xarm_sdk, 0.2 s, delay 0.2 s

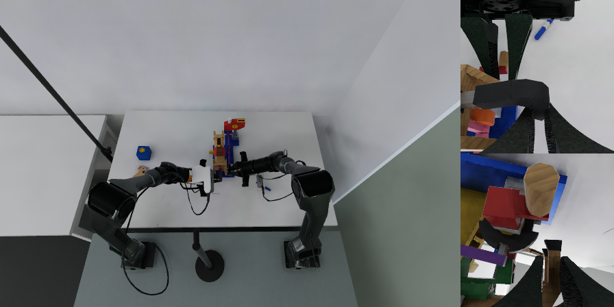R 311 -49 74, 9 79 -60, -97 -6 -22, 18. L 267 5 94, 17 -76 -63, -98 -6 -19, 12. Camera -120 -36 980, 50 -1 -87, 0 -100 1
right.set_servo_cartesian([311.0, -49.2, 74.1, -160.0, 50.2, -71.1])
right.set_gripper_position(162)
left.set_servo_cartesian([266.6, 5.3, 93.7, -162.8, -49.1, -99.5])
left.set_gripper_position(109)

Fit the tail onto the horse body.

right.set_servo_cartesian([308.1, -70.8, 87.8, -160.6, 50.4, -71.2])
right.set_gripper_position(149)
left.set_servo_cartesian([267.8, 5.2, 97.8, -165.1, -49.4, -97.3])
left.set_gripper_position(0)
